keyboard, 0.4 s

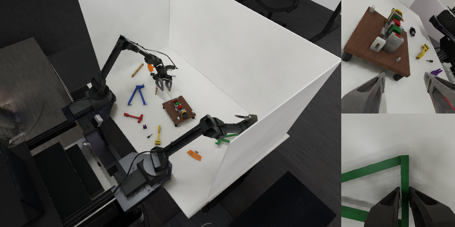R 448 1192 667, 3 97 25, 99 -1 -12, 10. L -31 1136 1008, 28 32 -91, -72 -56 -42, 55. Camera 1231, 0 81 58, 100 0 0

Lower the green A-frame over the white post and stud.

R> a1 f2 x10
